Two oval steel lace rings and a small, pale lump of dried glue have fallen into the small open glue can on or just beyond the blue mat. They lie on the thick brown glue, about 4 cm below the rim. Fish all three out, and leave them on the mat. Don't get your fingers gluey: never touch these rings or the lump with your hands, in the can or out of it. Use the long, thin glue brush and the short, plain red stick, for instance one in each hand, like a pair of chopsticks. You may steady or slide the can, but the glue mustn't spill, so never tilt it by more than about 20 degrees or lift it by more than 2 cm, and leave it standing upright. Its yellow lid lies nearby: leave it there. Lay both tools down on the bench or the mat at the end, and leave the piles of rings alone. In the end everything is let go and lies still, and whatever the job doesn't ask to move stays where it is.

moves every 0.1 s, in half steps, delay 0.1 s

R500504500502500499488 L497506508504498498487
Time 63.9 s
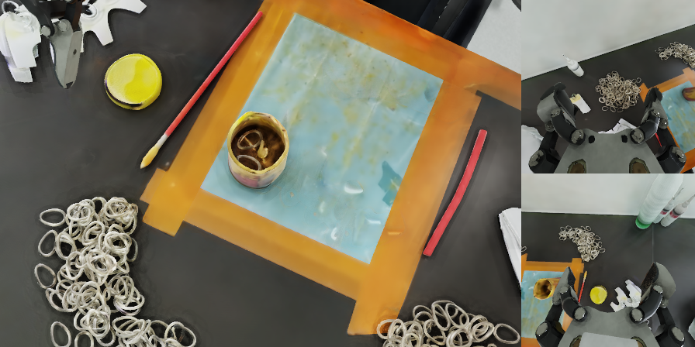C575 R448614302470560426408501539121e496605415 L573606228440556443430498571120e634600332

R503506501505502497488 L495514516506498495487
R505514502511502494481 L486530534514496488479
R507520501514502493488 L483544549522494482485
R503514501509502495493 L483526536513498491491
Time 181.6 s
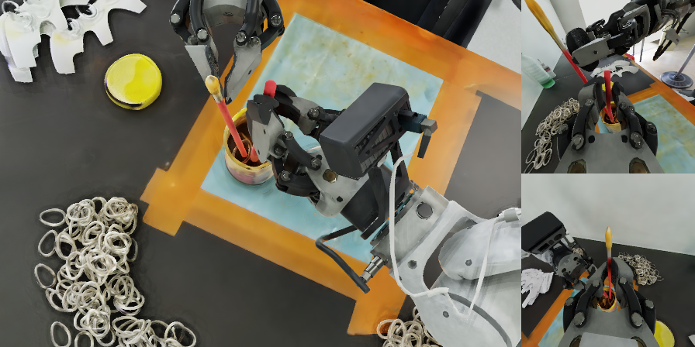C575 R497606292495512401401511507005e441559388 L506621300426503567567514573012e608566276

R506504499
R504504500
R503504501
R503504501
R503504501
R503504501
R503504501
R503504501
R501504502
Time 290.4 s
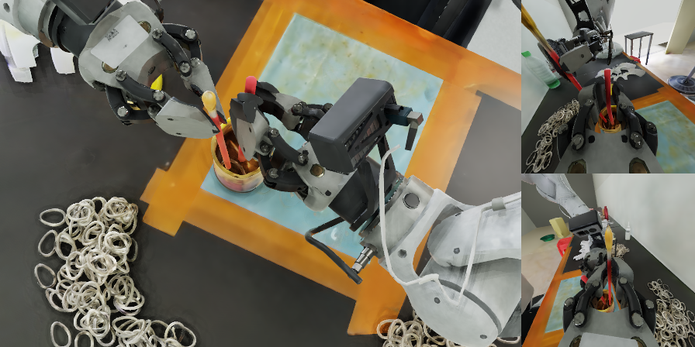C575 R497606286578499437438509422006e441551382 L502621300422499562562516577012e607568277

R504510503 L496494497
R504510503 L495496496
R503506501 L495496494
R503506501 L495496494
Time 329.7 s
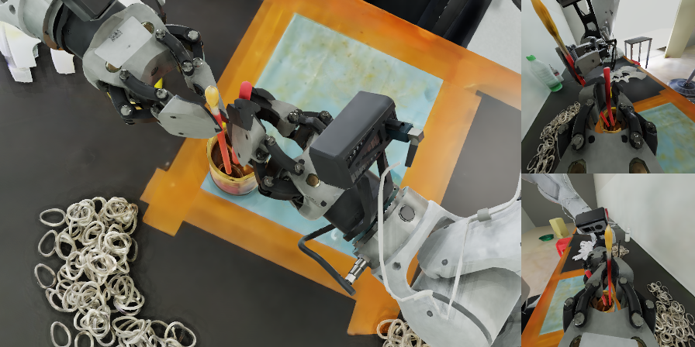C575 R498607288578496438438504422006e441552382 L501619298423494563562516577011e604569279

R503496505 L501508506
L500504504
L500504504
L500504504
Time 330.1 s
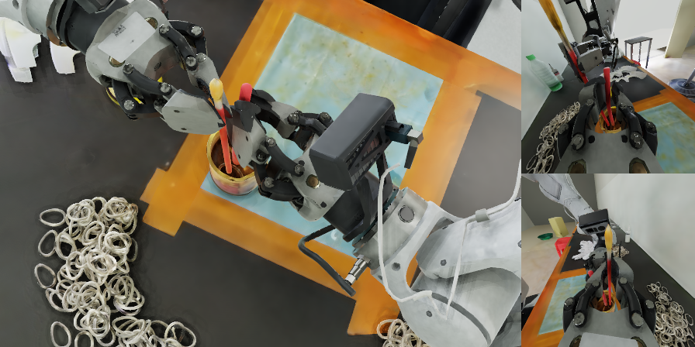C575 R498607288578496438438503422006e441552382 L501620298423494563562516577011e604569279

L502504504
L502502504
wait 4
R501500497 L498504501499500498500
R502502495 L496506500498498496500
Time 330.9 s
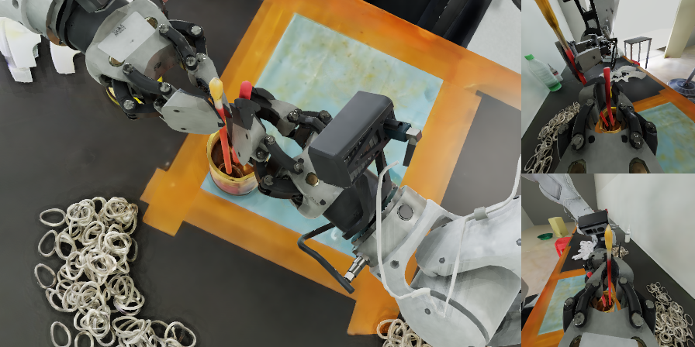C575 R498607288578496438438503422006e441552382 L501621299423495563562516577011e604570279

R503502494501500502500 L495504498
R503502494 L496502497
R505502493501500502500 L497502495
R505502493502500504500 L496502493
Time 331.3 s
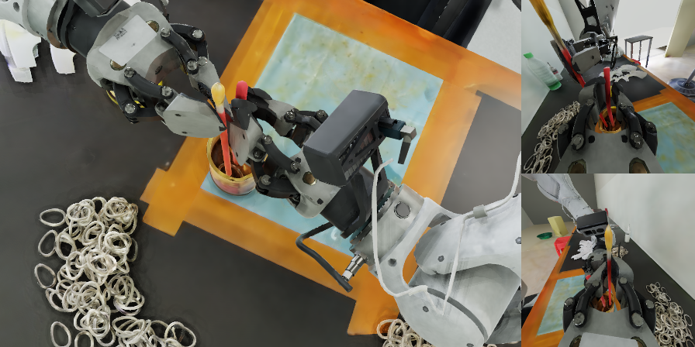C575 R499607287578497438438502422006e441552382 L500621299422495563561515577011e603570279

R502502495 L497502495
L498504496
L499504498
L499506498
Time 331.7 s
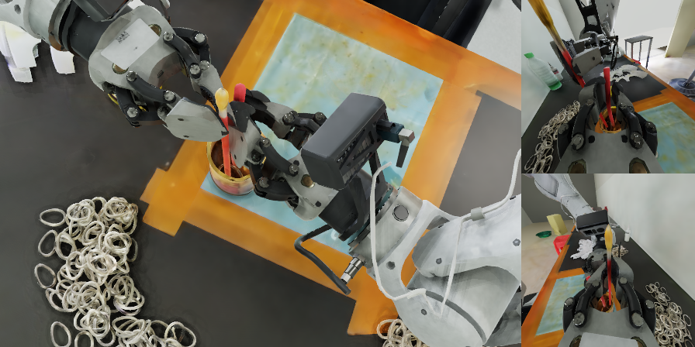C575 R499607287578498438438502422006e441552381 L500621298422495563561515577011e603570279

R498502496 L499506498
R497502495 L500506500
R497500495 L502506499
R497500495 L502506499
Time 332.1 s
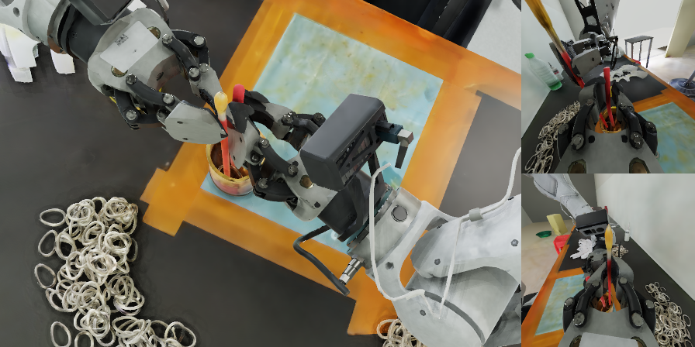C575 R499607286578498438438502422006e441552381 L500621298422495563561515578011e603570279

R497500495 L502506499
R498502496 L502504499
R499504498 L502504499
R497504499 L502504499
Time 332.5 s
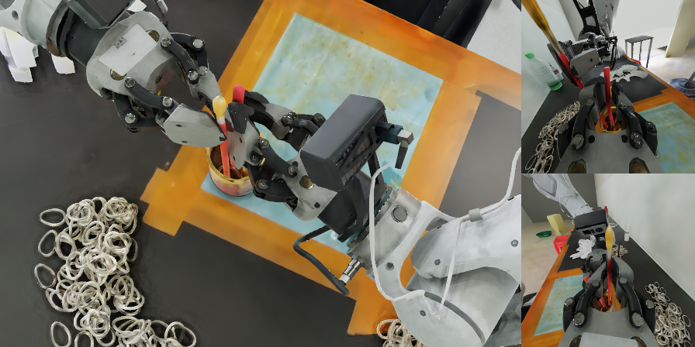C575 R499607286578498438438502422006e441552380 L500621298422495563561515578011e602570279

R498504501 L500504500
R498504501 L499504498
R500504500 L499504498
R500504500 L501504497
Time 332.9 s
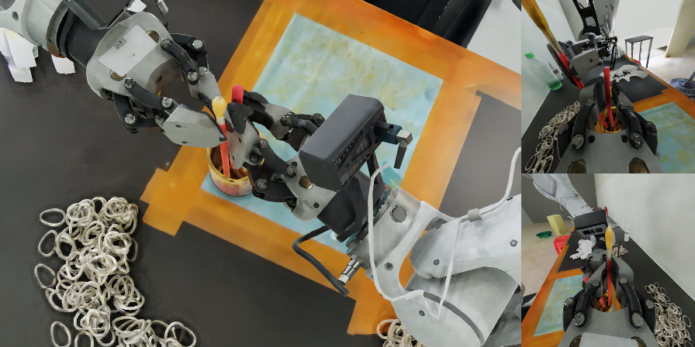C575 R499607286578498438438502422006e442552380 L499621298422495563561515577011e602570279

R498504501 L502504499
R498504501 L502504499
R500504500 L502504499
L502504499
L502504499
L502504499
L502504499
L502504499
L502504499
L502504499
L502504499
L501504497
L500504496
L499504494
L499504494
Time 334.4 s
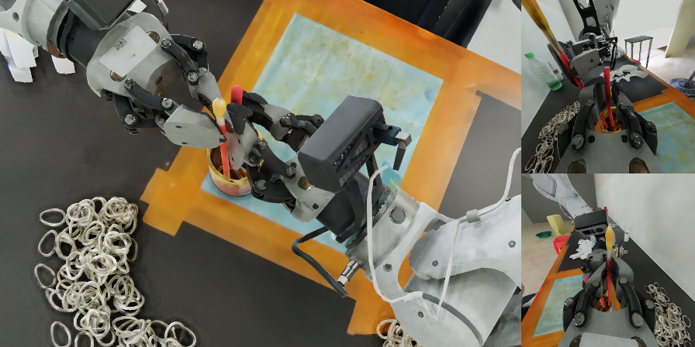C575 R499607286578498438438502422006e442553380 L499621298422495563561515577011e602570279

L502502495
L502502495
L502502495
L500500496
L500500496
L500498496
L501498497
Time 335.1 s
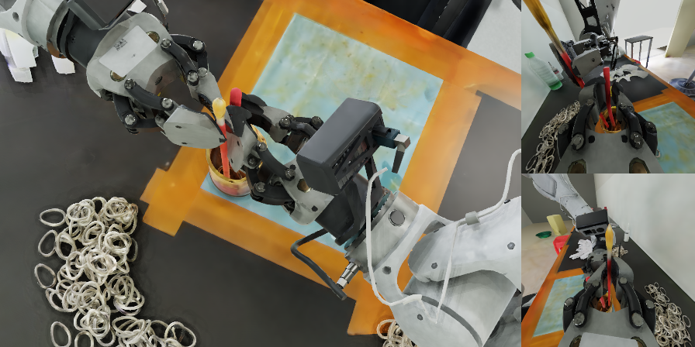C575 R499607285578498438438502422006e442553380 L499621298422495563562515577011e602570279

L500496496
L500496496
L500494496
L498494496
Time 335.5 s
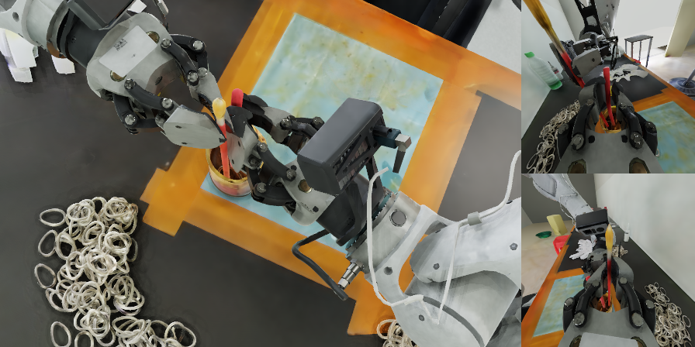C575 R499607285578498438438502422006e442553380 L500621297422496563562515577011e602570279

L498492496
L498492496
L498490496
L496490497
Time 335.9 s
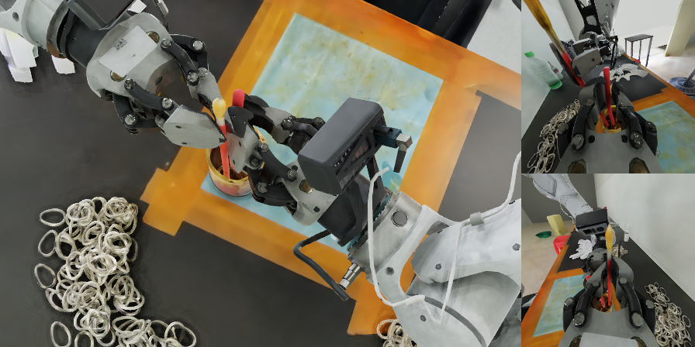C575 R499607285578498438438502422006e442553380 L500621297422497563562515577011e602569279

L496488497
L496490497
L496490497
L496490497
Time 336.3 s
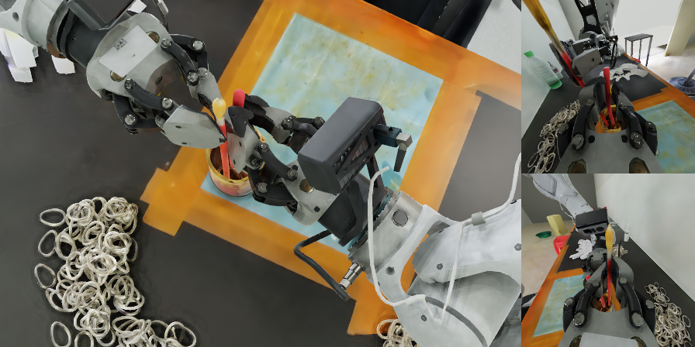C575 R499607285578498438438502422006e442553380 L500621297422497563562515577011e603569279

L496488497
L496490497
L497492499
L499496498
hold
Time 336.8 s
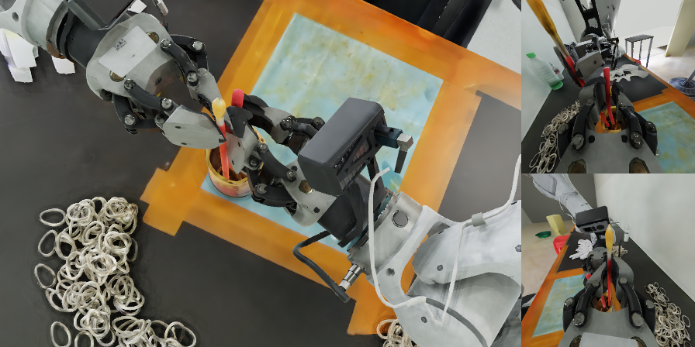C575 R499607285578498438438502422006e442553380 L499620297422496563561515577011e603569279

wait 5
L502500504
R499504503 L504500507
R499504503 L505500509
R501506502 L506498508
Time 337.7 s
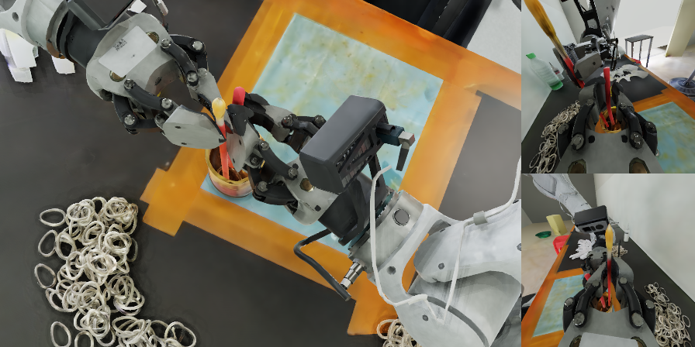C575 R498607285578498438438502422006e442553380 L500620298422496563561516577011e603569278

R501506502 L505502506
R501506502 L502506504
R501506502 L501508502
R499506503 L502512504
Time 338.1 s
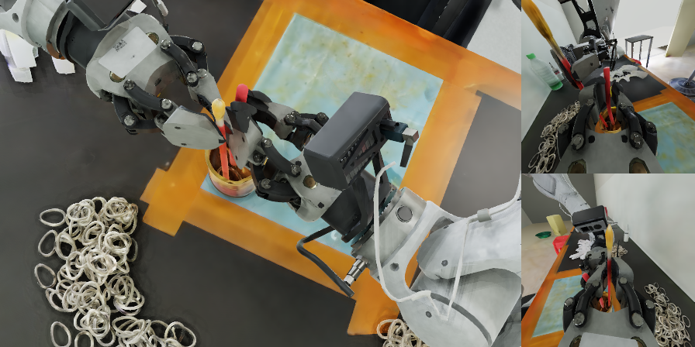C575 R499607285578497438438502422006e442553380 L500620298422496562561516577011e604569278

R499506503 L501508502
R499506503 L498506501
R501506502 L497504499
R501506502 L499504498
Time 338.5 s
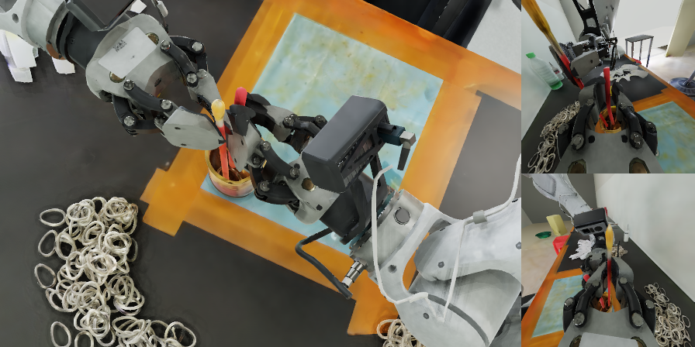C575 R498607285578497438438502422006e442553380 L500621297422496562561516578011e603569279

R499506503 L498504496
R500506504 L498504496
R500506504 L499504498
R502506504 L500506500
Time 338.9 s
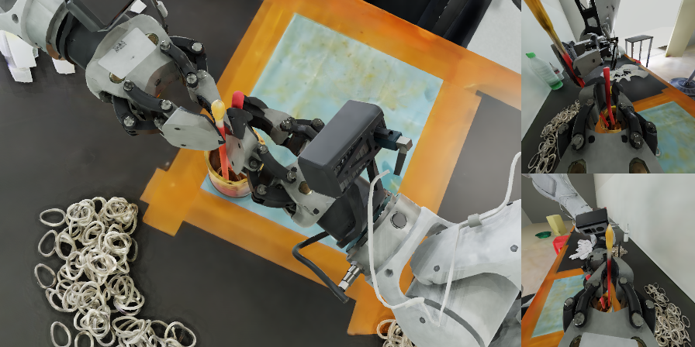C575 R498607285578497438438502422006e442553380 L499621297422495563561515577011e602570279

R502506504 L500506500
R500506504 L500506500
R500506504 L500506500
R502506504 L501506502
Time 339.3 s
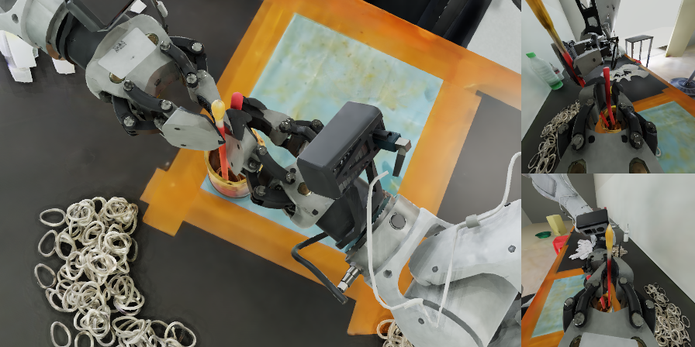C575 R498607285578497438438502422006e442553380 L499621297422495563561515577011e601570279

R502506504 L501506502
R500506504 L503506501
R500506504 L503506501
R502506504 L501504502
R502506504 L501504502
R500506504 L500504500
R500506504 L502504499
R502506504 L502504499
R502506504 L502504499
R500506504 L502504499
R500506504 L502504499
R501506506 L502504499
R502506508 L502504499
R502504508 L502504499
R503504510 L502504499
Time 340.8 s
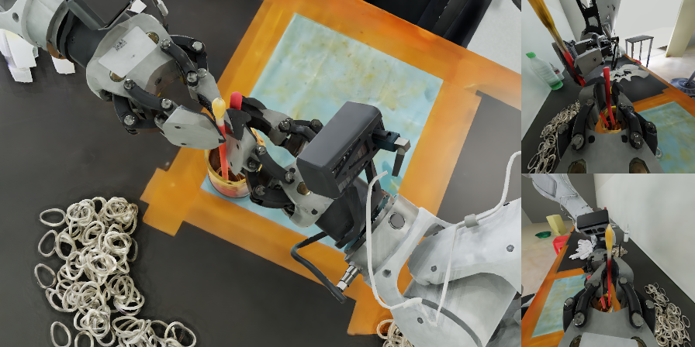C575 R499607286578497438438502422006e442553380 L499621297422495563561515577011e601570280

R502504508 L502504499
R501504506 L501504497
R502506504 L500504496
R502506504 L500504496
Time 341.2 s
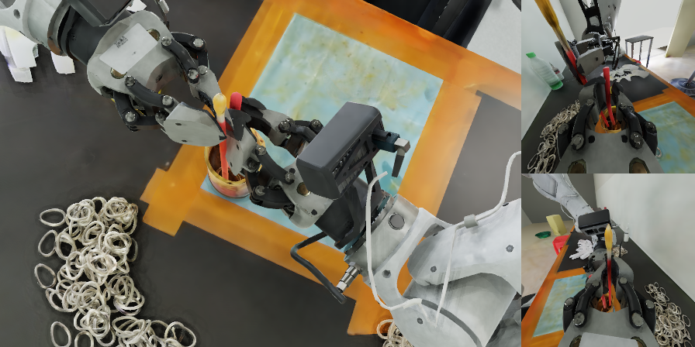C575 R499607286578497437437502422006e441553381 L499621297422495563561515577011e601570280

R502504504 L500502496
R502504504 L500502496
R502504504 L501500497
R502504504 L502500495
R502504504 L502500495
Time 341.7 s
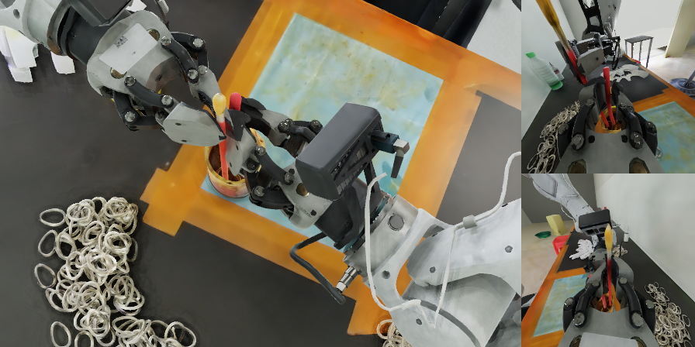C575 R499607286578497437437502422006e441553381 L499621297422495563562515577011e601570280

R502504504 L500498496
R502504504 L500498496
R502504504 L500496496
R502504504 L501496497
R502504504 L499494498
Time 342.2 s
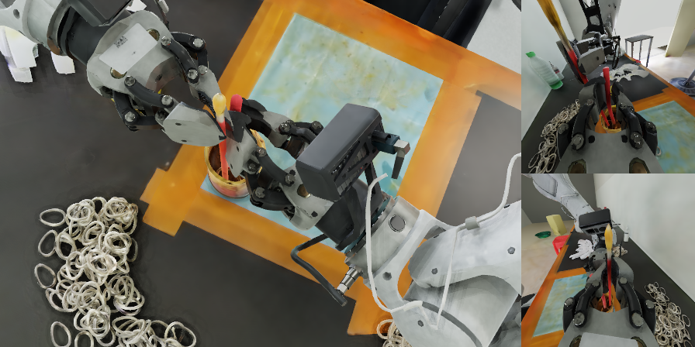C575 R499607286578497437437502422006e441553381 L499621296422496563562515577011e601570279

R502504504 L499494498
R502504504 L497492499
R502504504 L497492499
R502504504 L497490499
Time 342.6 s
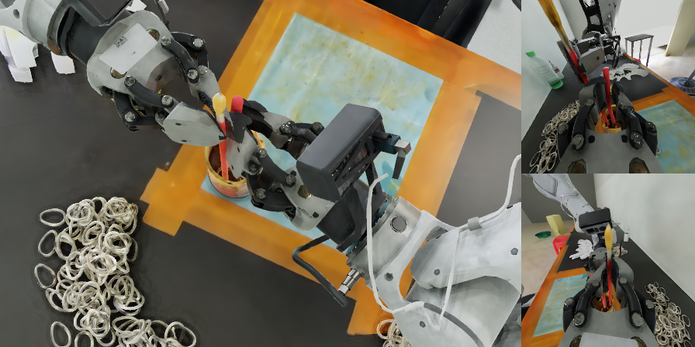C575 R499607286578497437437502422006e441553381 L499621296422497563562515577011e602569279

R502504504 L497490499
R502504504 L497490499
R502504504 L497490499
R502504504 L497490499
R502504504 L497490499
R502504504 L497492499
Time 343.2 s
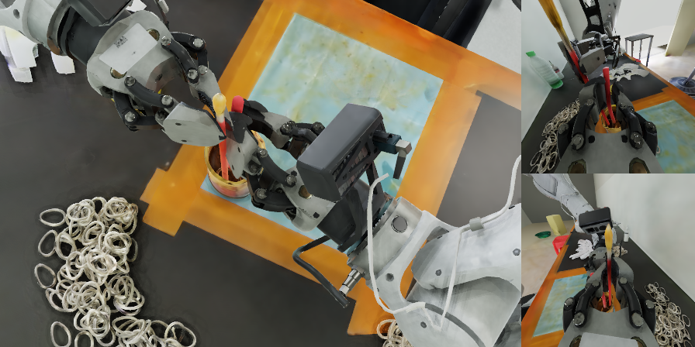C575 R499607286578497437437502422006e441553381 L499621296422497563562515577011e602569279

R502504504 L497494499
R502504504
R502504504
R502504504
R502504504
R502504504
R502504504
R502504504
R502504504
R502504504 L501500502
R502504504
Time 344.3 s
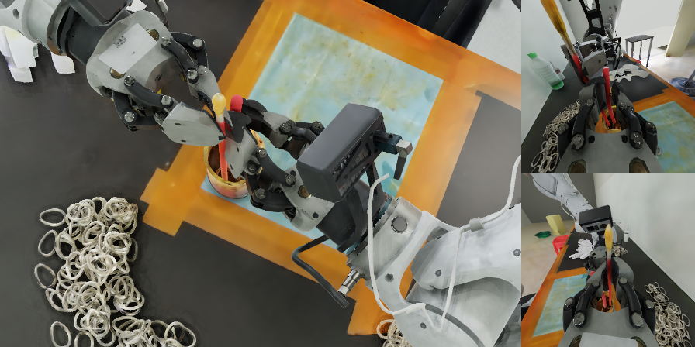C575 R498607286578497437437502422006e441553381 L499620296422496563561515577011e602569279

R501502502 L502500504
R501502502500498500500 L504502503
R500500500 L504502503
R499500498 L504504503
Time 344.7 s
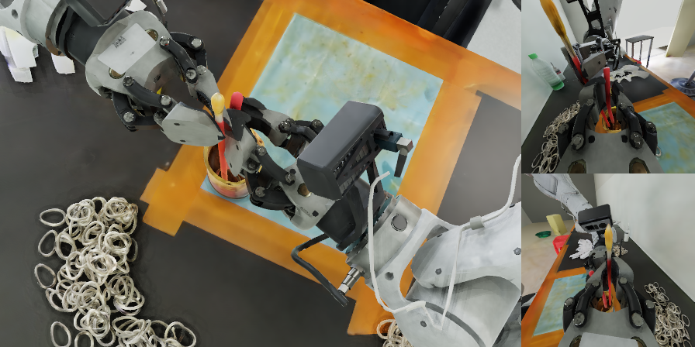C575 R498607286578498438438501422006e441553381 L499619296422495562561516578011e602569279

R498498496 L504504503
R497498495 L504504503
R497498495 L503504501
R497498495
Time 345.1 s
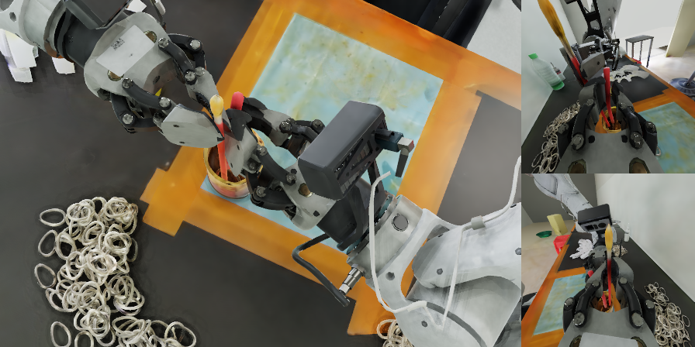C575 R498607286579498438438502421006e442553380 L499619296422495562561516578010e602569279

R497498495
R498500496
hold
R499502498
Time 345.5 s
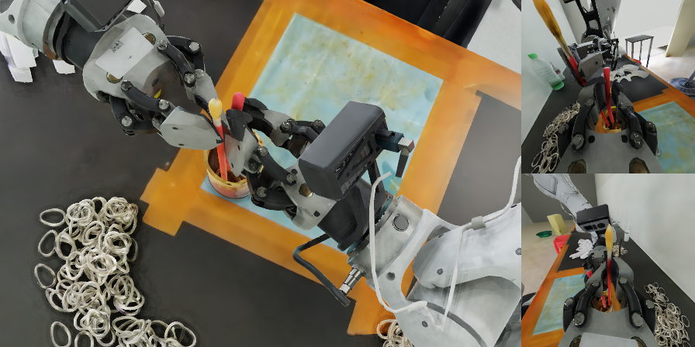C575 R498607285579498438438502421006e442553380 L499620296422496563561515577010e602569279

hold
hold
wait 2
L504498503
L508498503
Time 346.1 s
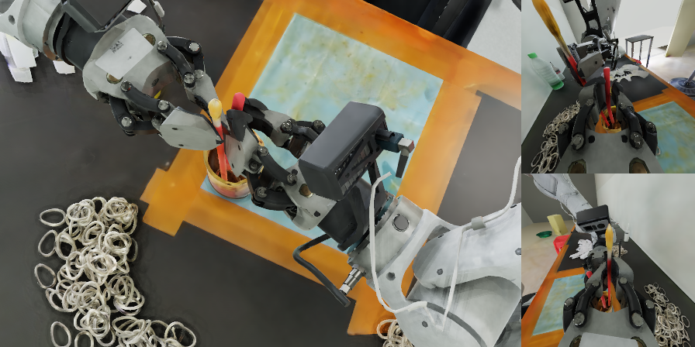C575 R498608285579497438438502421006e442553380 L500620297422496563562515577010e603569278

L510498502
L509498500
L509498500
L509498500
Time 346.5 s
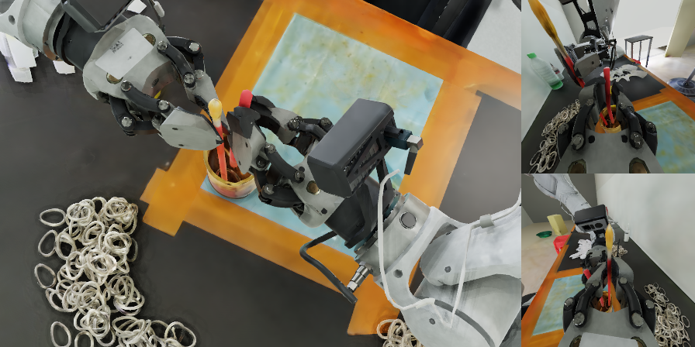C575 R498608285579497438438502421006e442553380 L501620297422496563561515577010e604568278

L507498501
hold
hold
hold
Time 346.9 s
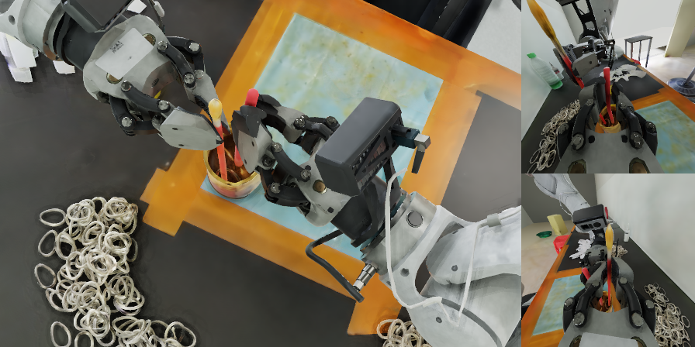C575 R498608285579497438438502421006e442553380 L502620297422496563562515577010e605568278

R501500502500500500490
R503498505
R497492511497502499495
R489486514495502496495
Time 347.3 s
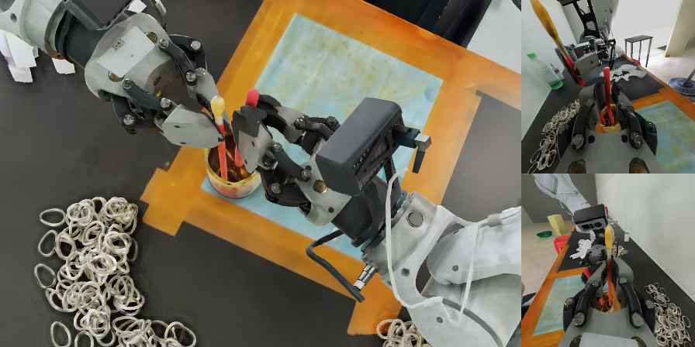C575 R498607286578497438438501422006e441553381 L502619297422496563561515577010e606568278

R485482515495500491495
R488478511494500489495
R487482518489500492495
R488484529486500494495
